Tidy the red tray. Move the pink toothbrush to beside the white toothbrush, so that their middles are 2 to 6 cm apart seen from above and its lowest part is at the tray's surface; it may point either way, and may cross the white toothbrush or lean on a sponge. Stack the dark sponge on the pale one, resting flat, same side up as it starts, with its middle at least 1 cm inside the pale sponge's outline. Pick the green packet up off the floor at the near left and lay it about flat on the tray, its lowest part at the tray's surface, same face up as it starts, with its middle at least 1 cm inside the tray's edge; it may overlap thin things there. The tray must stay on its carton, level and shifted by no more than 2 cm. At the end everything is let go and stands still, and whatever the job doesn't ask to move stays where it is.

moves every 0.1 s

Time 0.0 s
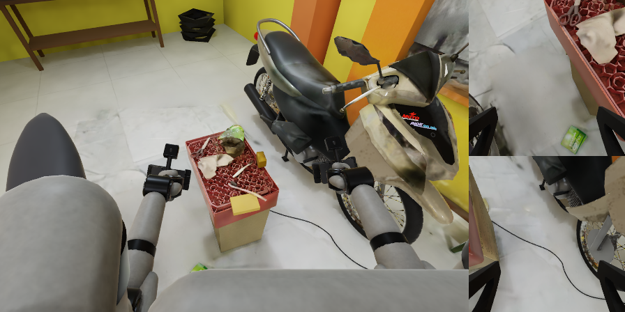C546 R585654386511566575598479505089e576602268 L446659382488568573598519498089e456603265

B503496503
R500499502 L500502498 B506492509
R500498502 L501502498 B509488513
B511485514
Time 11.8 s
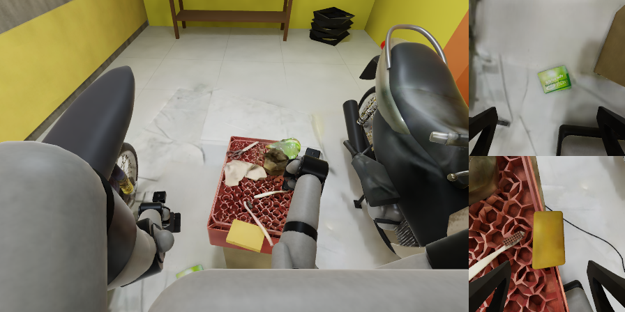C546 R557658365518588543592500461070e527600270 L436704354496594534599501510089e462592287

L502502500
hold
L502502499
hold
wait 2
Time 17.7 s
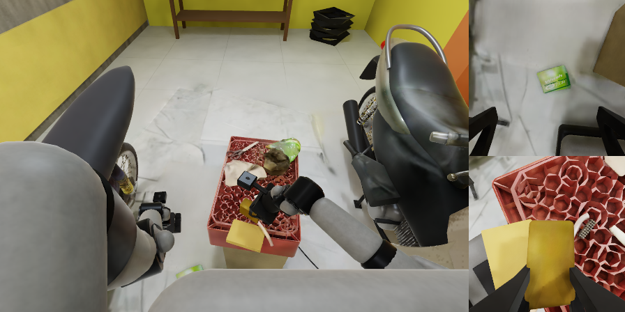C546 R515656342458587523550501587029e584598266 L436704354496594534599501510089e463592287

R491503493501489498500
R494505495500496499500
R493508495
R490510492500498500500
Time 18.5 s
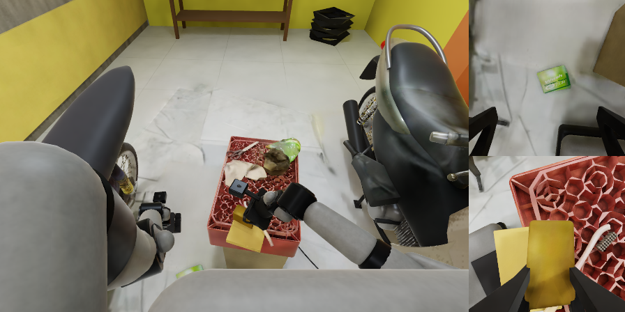C546 R510659339457588521543500590029e584597267 L436704354496594534599501510089e463592287

R492507493500499500500
R493505495
R495504496
R497503498
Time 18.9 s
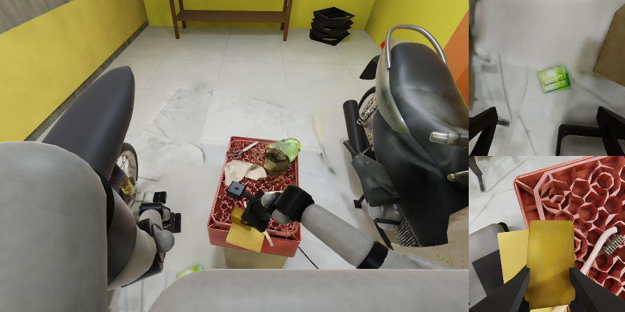C546 R509660339457588520542500591029e583597267 L436704354496594534599501510089e463592287

R497503497
R497503497
R498503497
R498502497
hold
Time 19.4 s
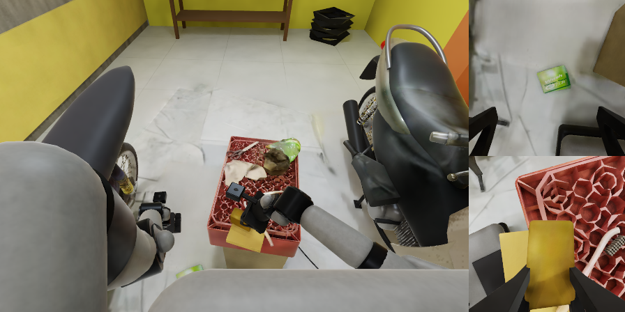C546 R508661338457588520542500591029e583598267 L436704354496594534599501510089e463592287

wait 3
R500504499
R501507498
R502509498
R502507499
R502507500
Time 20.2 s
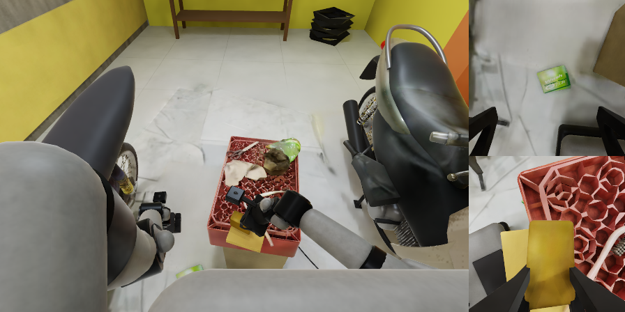C546 R508663337457588520542500591029e583598266 L436704354496594534599501510089e463592287

R502508501
R502507501
R501503501500500500522
R501500503501500500522
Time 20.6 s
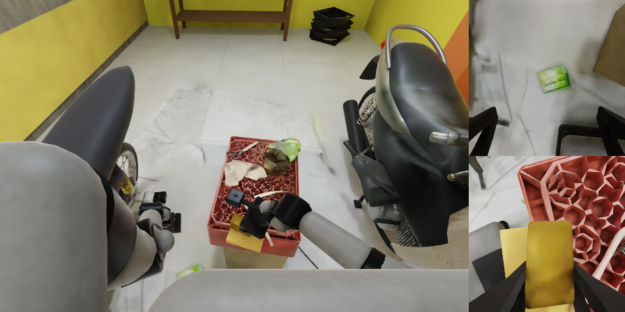C546 R508665336457588519542500591042e582598265 L436704354496594534599501510089e463592287

R501500503501500500514
R501501502
R501501502
R501501502
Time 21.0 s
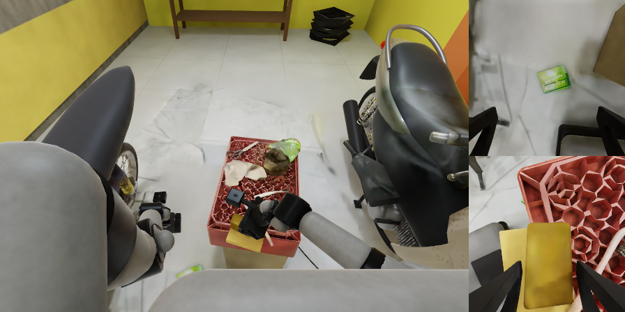C546 R508665336457588520542500591049e583598266 L436704354496594534599501510089e463592287

R501501501
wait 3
R501483502
R501466503
R502471505496506500500
R505487507492511499500
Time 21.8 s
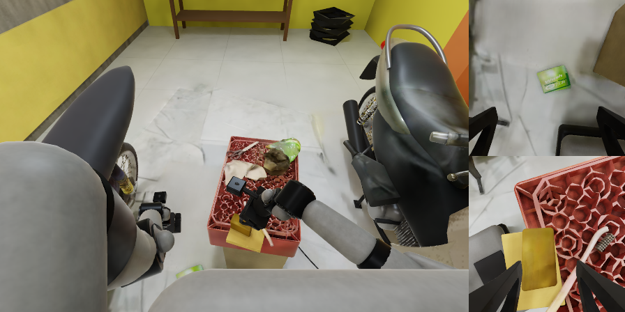C546 R509655339458588522545500590049e584597267 L436704354496594534599501510089e463592287

R505499507489514499500
R502500508489514499500
R502500509489515500500
R503500510490515500500
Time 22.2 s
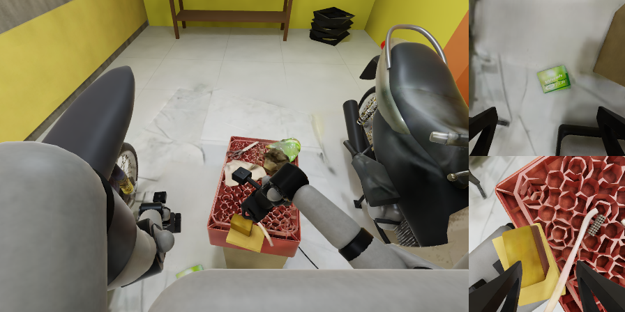C546 R513655343464592516564512576049e575599271 L436704354496594534599501510089e463592287

R503500510490515499500
R501503506490515499500
R501504509490515500490
R502506510491513500490
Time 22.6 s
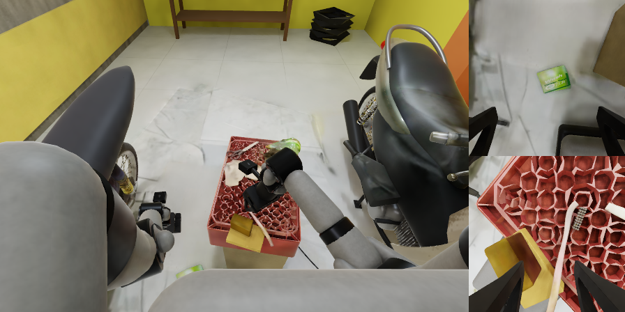C546 R515657348468594511579520558042e565601274 L436704354496594534599501510089e463592287

R501505506493508500493
R500503505496506500487
R501504505497505500487
R502505505496505499493
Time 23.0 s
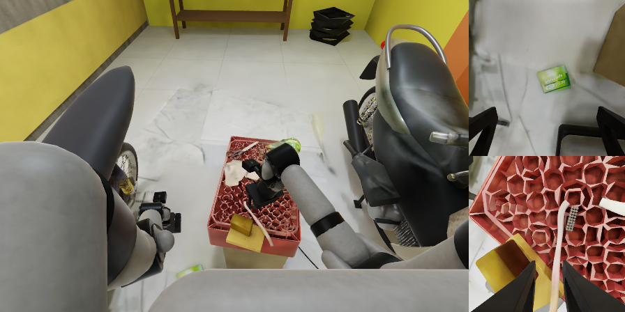C546 R516659349469595508584523549024e560600276 L436704354496594534599501510089e463592287

R501506503496505499500
R502504506497505500500
R502504505497504500500e496497508
R501504503498503500500
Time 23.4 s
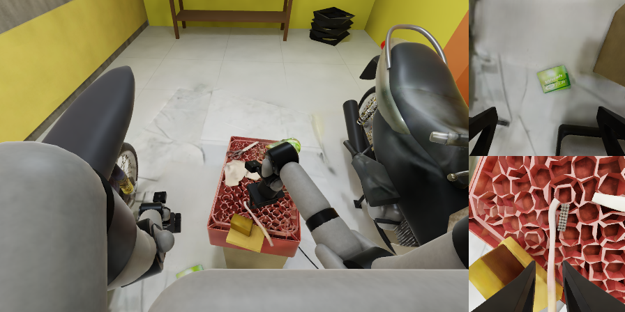C546 R518662351471596505587524543024e557599278 L436704354496594534599501510089e463592287

R499500502
R497498501
R498499501
R498499501
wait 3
R497510501500501500500
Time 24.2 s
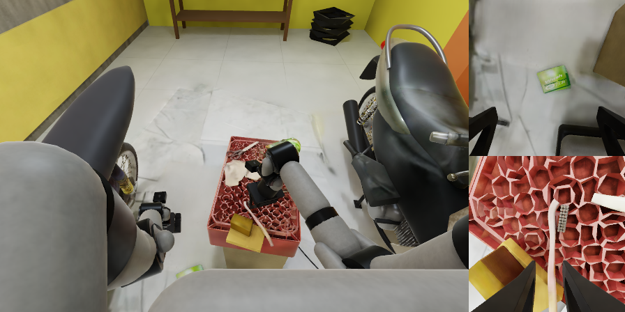C546 R517662351471595506587525542024e556599279 L436704354496594534599501510089e463592287

R495517502499502499500
R496518501
R496515500
R497513501
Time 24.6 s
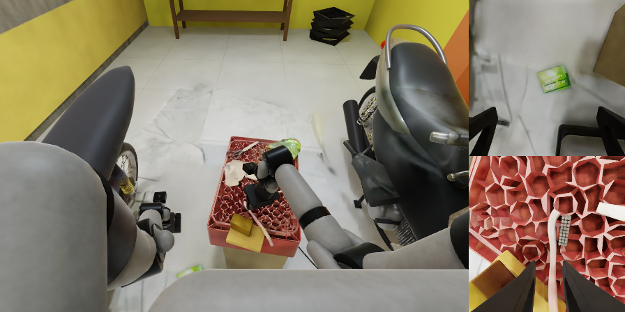C546 R515667353471596506588524541024e553599280 L436704354496594534599501510089e463592287

R498513500
R500508500
R500507499
R499508500
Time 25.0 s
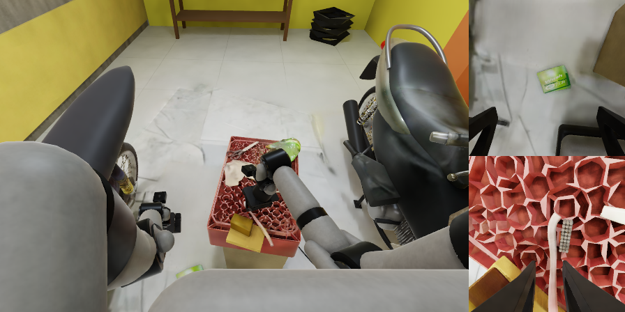C546 R514670353471596506588524541024e552598280 L436704354496594534599501510089e463592287

R499510499
R499510499
R499508500
R500506499500501500476
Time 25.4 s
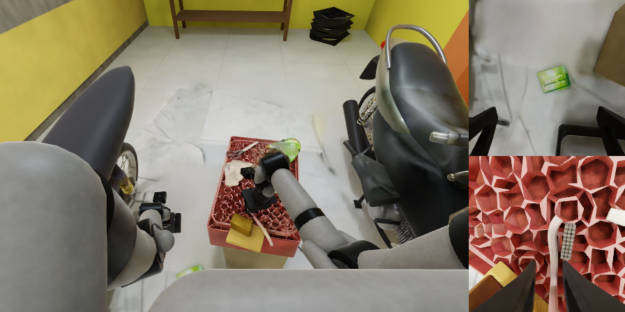C546 R514672353471596506588524540018e551598281 L436704354496594534599501510089e463592287

R501503500500501500476
R501503499500500500489e505500501
R501503499e505500501
R503504498
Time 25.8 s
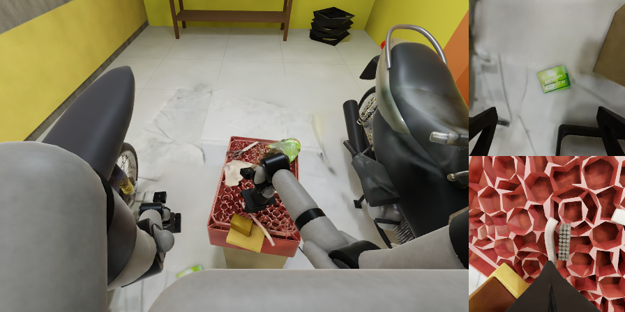C546 R513673353470595506588525539000e552598281 L436704354496594534599501510089e463592287

R503503500
R500502499
R500502499
R500502499
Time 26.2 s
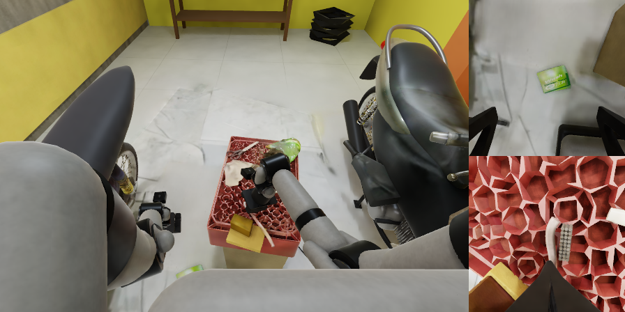C546 R514673353471595506588525540000e552598281 L436704354496594534599501510089e463592287

hold
hold
hold
R500500499500500500521
R500498499500500500521
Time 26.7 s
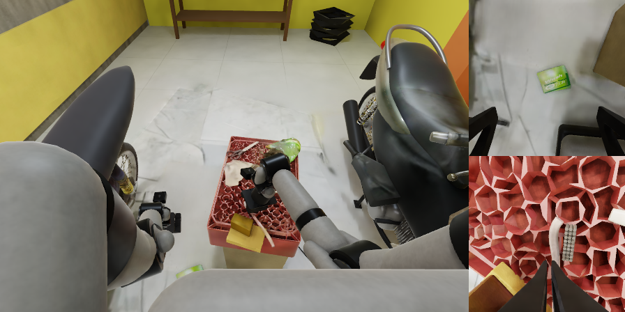C546 R513672353470595506588525540011e552598281 L436704354496594534599501510089e463592287

R502501499500500500517
R503505499
R503507499
R503508498
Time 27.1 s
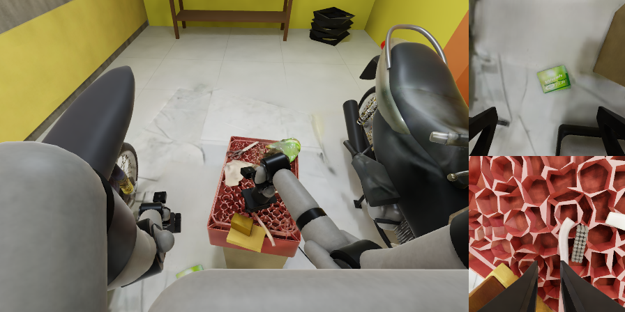C546 R513672354470595507588524541020e552598281 L436704354496594534599501510089e463592287

R500500500
R500500500500500500500
R500500500
hold
R501495500
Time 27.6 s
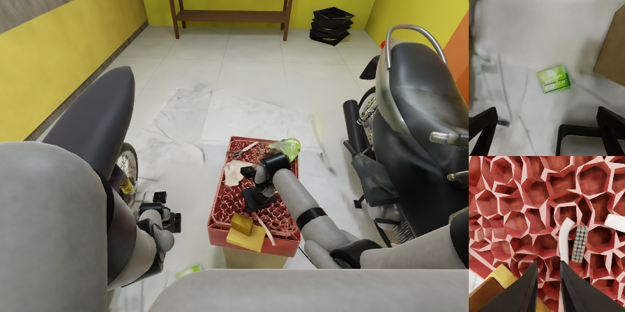C546 R514672354470595507588524541020e552598281 L436704354496594534599501510089e463592287

R501491499
R503492499500502500500
R504495498
R506499497499503501500
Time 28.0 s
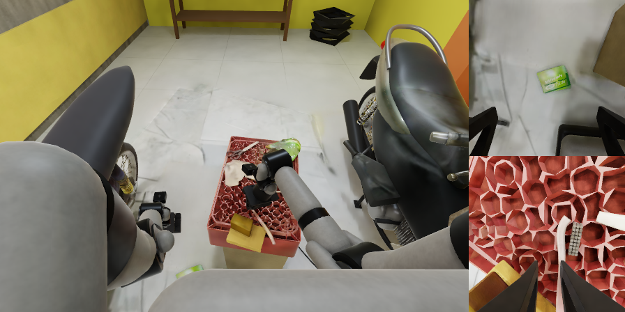C546 R515669354471595508589524540020e553599280 L436704354496594534599501510089e463592287

R505500498499503500500
R505500498499503501500
R506500498499503501500
R507499500499503501500
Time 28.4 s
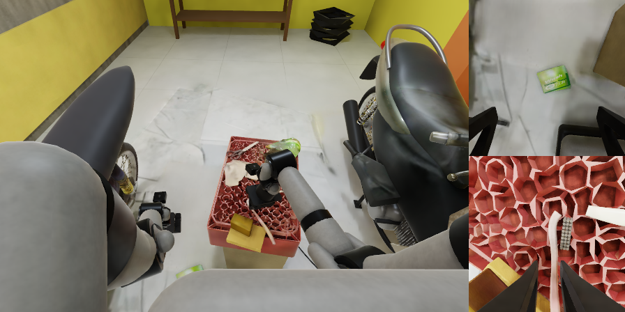C546 R517669354471595509590524537020e554599279 L436704354496594534599501510089e463592287

R505500498
R502500498
hold
hold
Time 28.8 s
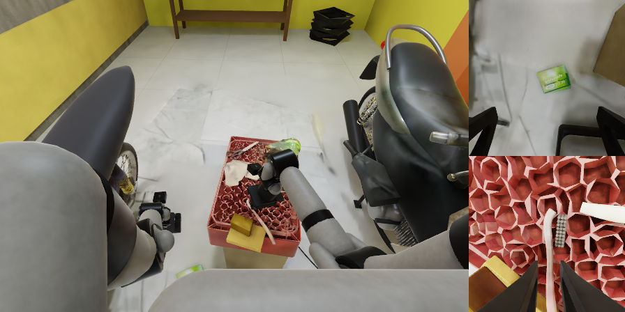C546 R518669354471595509590524537020e554599279 L436704354496594534599501510089e463592287

hold
hold
hold
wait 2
R500503499500501500505
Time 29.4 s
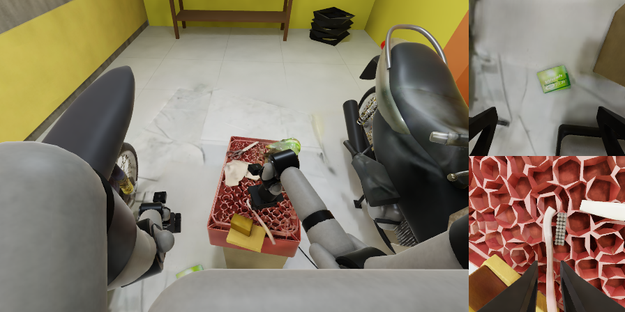C546 R518669353471595509590524536021e554600279 L436704354496594534599501510089e463592287

R500506497500501500505
R501508496
R501506498
R500507501
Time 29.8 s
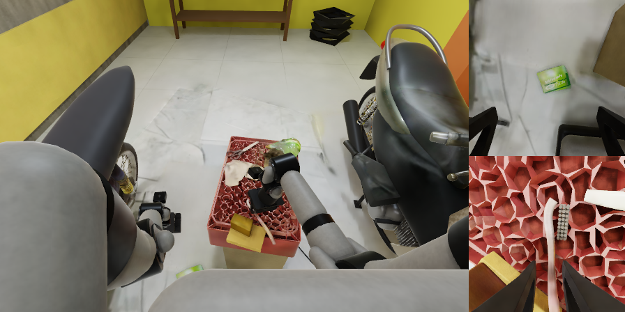C546 R518671352470595507590526535024e554600277 L436704354496594534599501510089e463592287

R499508503
R500508502
R499506504
R499506505
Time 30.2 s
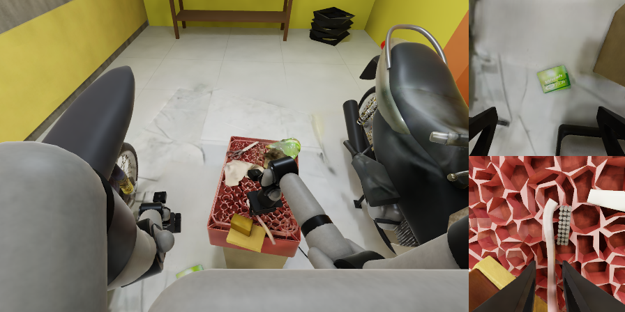C546 R518674351470595507590526535024e553600278 L436704354496594534599501510089e463592287

R500506504
R501502504
R501501504
R501501504
R501500505
R500500500500500500500
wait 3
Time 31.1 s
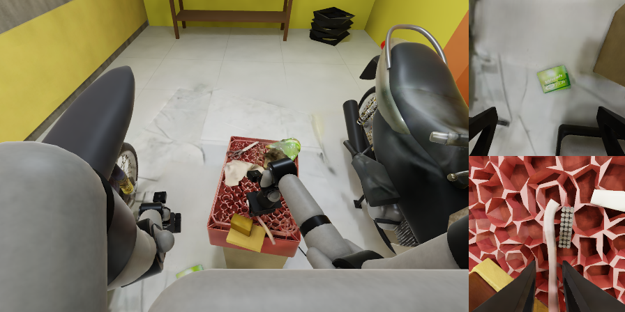C546 R517674351470595507590526534024e553600278 L436704354496594534599501510089e463592287

R500500501501500500477
R500501501500500500476
R500501501500500500489
R501501501500500499494
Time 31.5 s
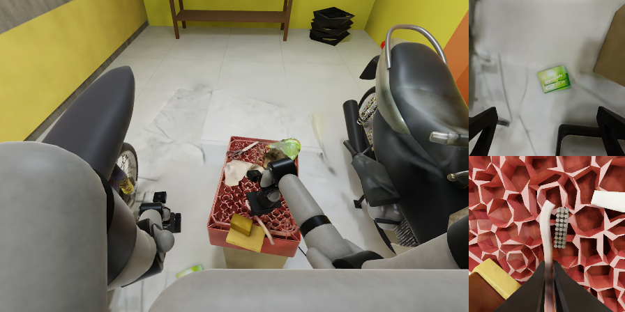C546 R517674351470595507590526534007e553600278 L436704354496594534599501510089e463592287

R501502500500500499494
R500501500500500500494
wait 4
R503484503
R506467505500498500494
R505472507503490500494
R502487507505482500494
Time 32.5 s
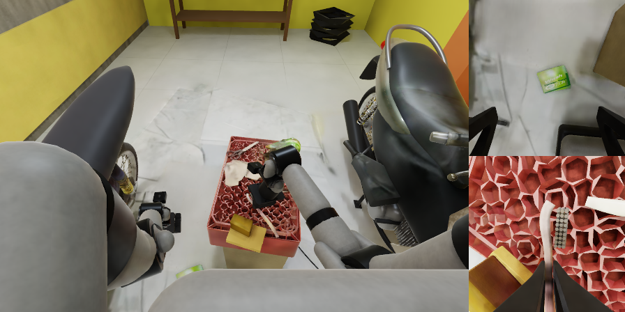C546 R518665353469595506587526542007e558598280 L436704354496594534599501510089e463592287

R505499503505480499494
R509501503505481499494
R508498506505480500494
R507497506505480500494
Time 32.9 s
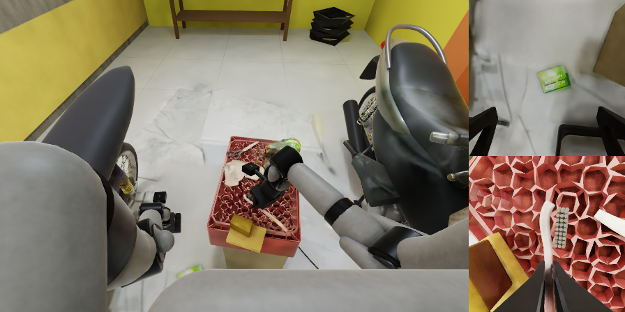C546 R519666353467594503571523566007e569592285 L436704354496594534599501510089e463592287

R508498506505480499494
R507499505505480499494e520477515
R508500506505480499494
R509498507505480499494
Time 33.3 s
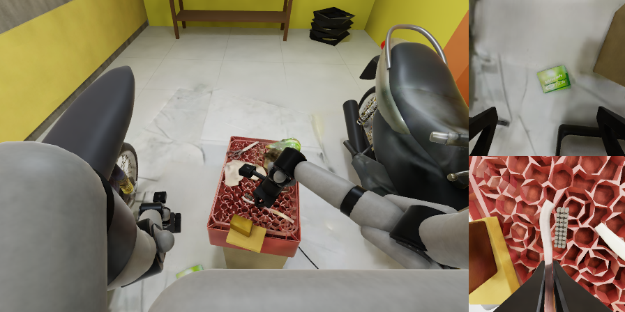C546 R520666355467594500550518585007e576584290 L436704354496594534599501510089e463592287

R509499507505480499494
R507500506505480499494
R507500506505480499494
R507500505505479499494
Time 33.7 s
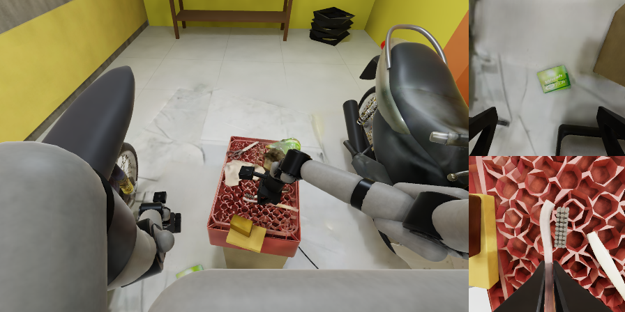C546 R522666357467594497524511596007e580578292 L436704354496594534599501510089e463592287

R507500504505480499494
R507501504504480499494
R506502503504480500494
R505502503504479500494
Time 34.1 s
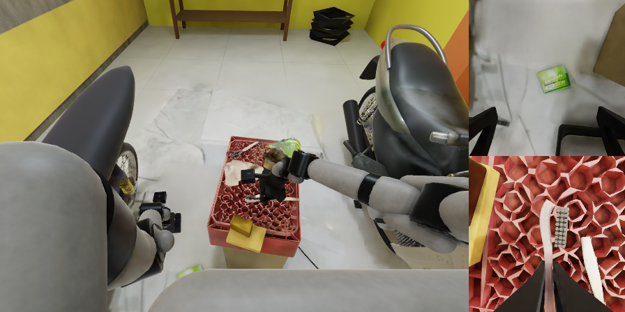C546 R524666359468595494496505600007e581575294 L436704354496594534599501510089e463592287

R504503502504479499494
R504503502505480499494
R502507502503486500494
R500510502501493500494
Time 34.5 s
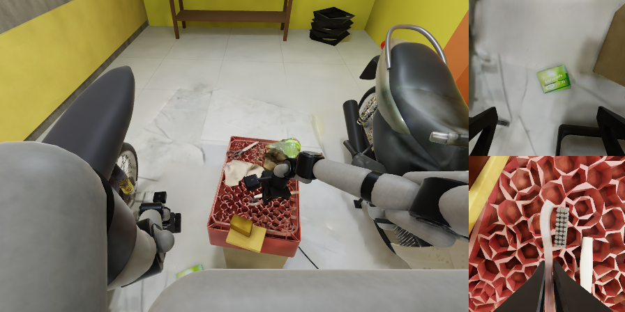C546 R527668360471595493475500597007e580574295 L436704354496594534599501510089e463592287

R500511502500497500494
R497508501
R495509498
R496510497
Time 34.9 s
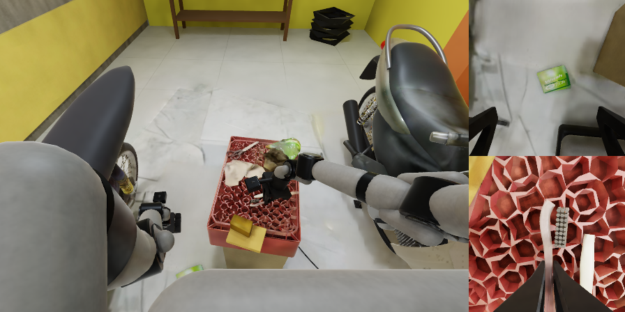C546 R528672361472596492473500596007e577575296 L436704354496594534599501510089e463592287

R496509499
R496508499
R495507499
R495505498500499500518
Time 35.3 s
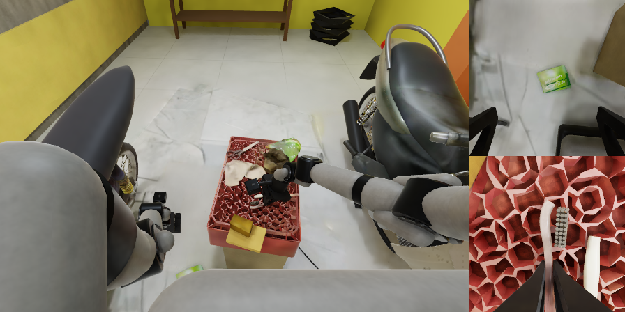C546 R528674361472596492473500596008e575576296 L436704354496594534599501510089e463592287

R496502499500499500518
R496501500501499501515
R498501499
R498501499
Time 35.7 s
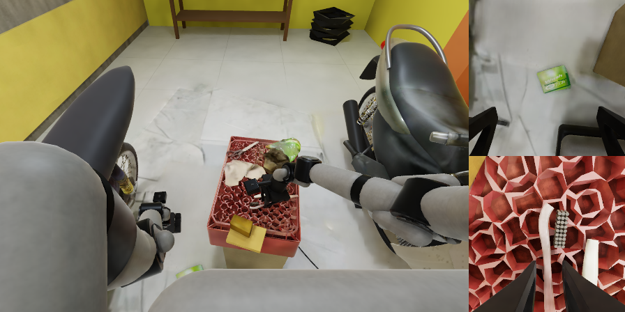C546 R527674361471596493473499596024e575576296 L436704354496594534599501510089e463592287

R497502498
R498502499
R499501499
hold
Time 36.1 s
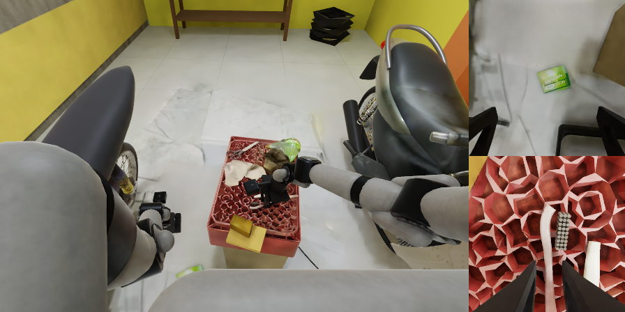C546 R527674360471595493472499596024e575576296 L436704354496594534599501510089e463592287

hold
hold
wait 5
R501484500502501501500
R503466500505501503500
